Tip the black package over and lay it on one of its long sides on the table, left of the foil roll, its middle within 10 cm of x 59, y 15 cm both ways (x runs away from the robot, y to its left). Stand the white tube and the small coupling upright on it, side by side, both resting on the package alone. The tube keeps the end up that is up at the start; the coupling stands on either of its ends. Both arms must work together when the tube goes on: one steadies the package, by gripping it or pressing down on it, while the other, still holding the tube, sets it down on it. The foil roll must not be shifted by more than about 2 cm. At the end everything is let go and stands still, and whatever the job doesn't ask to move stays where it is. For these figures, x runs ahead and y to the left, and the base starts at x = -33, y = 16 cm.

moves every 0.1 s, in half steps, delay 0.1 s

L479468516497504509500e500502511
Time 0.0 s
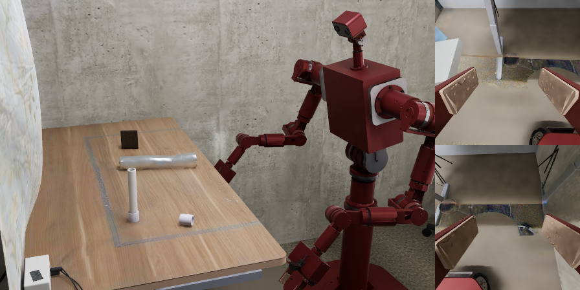C520 R481765803440576476466503594074e591713847 L549763609439575476465502594074e664713649 E500534

R506504502 L430382558485514535500e502504537
R506504502 L401284598476520561500e504506565
R503504503 L414224614474520573500e505504580
R501504503 L455232596476514568500e505500574
R502504501 L487316559485506548500e505498551
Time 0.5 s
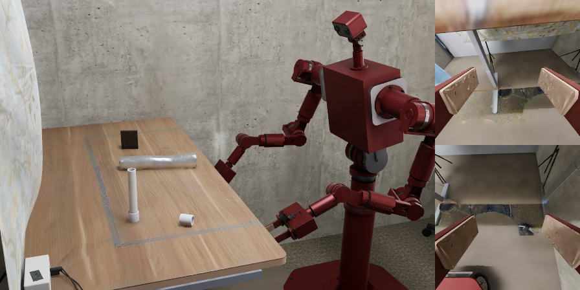C520 R481765802440576476466503594074e591713847 L532708630408530475476507597074e665714659 E500534

L498426523495502519500e503500522
L498486506
L497496501
hold
hold
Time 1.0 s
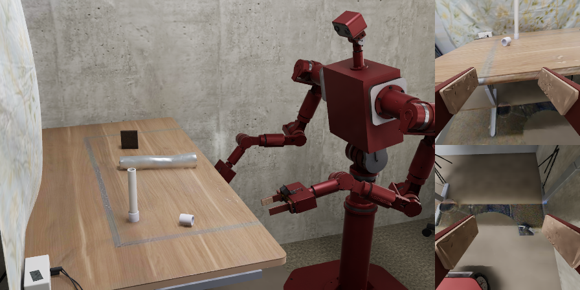C520 R481765802440576476466503594074e591713847 L532699633405522476477508597074e663713664 E500534

hold
L489496500e491500495
L465490502501504503500e467500484
L434478502502508505500e438496471
L404464499502508505500e411490459
L386448497502508505500e389478449
L380432490504508508500e379466446
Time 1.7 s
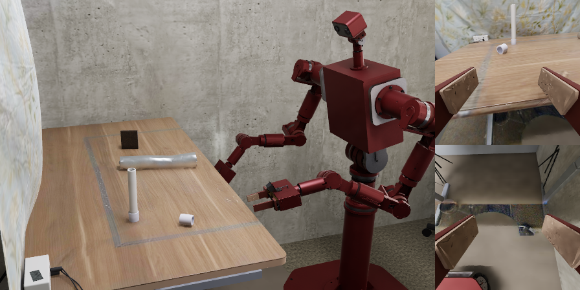C520 R481765802440576476466503594074e591713847 L513693633404519481482505598074e647710657 E500534

L378418483504508508500e377454445
L387410478502506505500e383442447
L400406476502504505500e396436452
L420414475502502505500e414440460
L440428478e438450471
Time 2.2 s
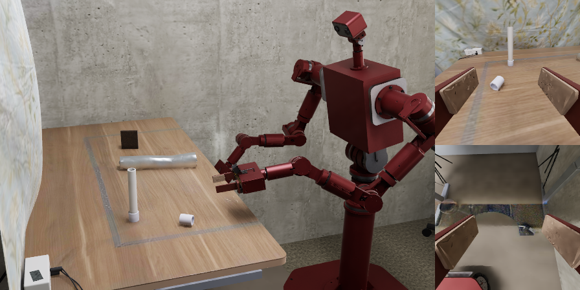C520 R481765802440576476466503594074e591713847 L486672627402515486486502599074e622699645 E500534

L464454487e464468483
L487482495e488488493
hold
hold
hold
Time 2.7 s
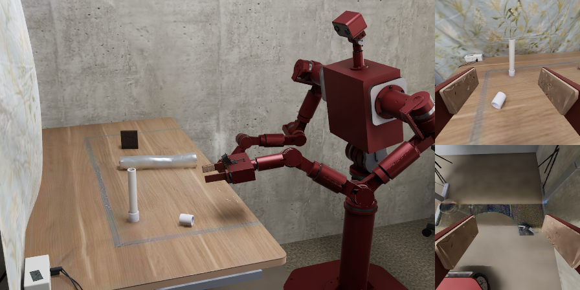C520 R481765802440576476466503594074e590713846 L481666626402514486487502599074e614693641 E500534

hold
R498486495e499500496
R490448480501500504500e494500481
R482400468500502511500e489500466
R479362465501506515500e483498453
R482338474502512518500e480496444
R491328490500518517500e477494439
